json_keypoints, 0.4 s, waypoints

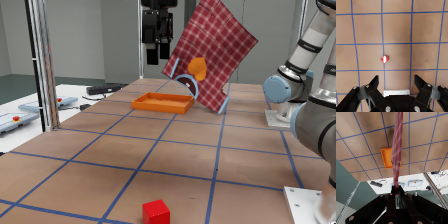R 415 -426 605, 51 -9 -85, 17 99 -1, 11. L 438 392 359, 0 0 -100, 1 -100 0, 88. Camera 276 967 441, 23 -92 -31, -97 -24 1
{"right": {"points": [353.2, -414.5, 707.1, 412.2, -441.3, 604.9, 417.6, -410.4, 604.7]}, "left": {"points": [438.4, 392.0, 478.7, 438.7, 337.8, 358.7, 437.9, 446.2, 358.7]}}

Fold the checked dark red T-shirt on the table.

{"right": {"points": [352.9, -417.5, 711.8, 413.7, -437.9, 609.9, 416.8, -418.0, 609.8]}, "left": {"points": [437.9, 391.1, 479.3, 439.2, 338.0, 358.8, 437.9, 446.4, 359.8]}}
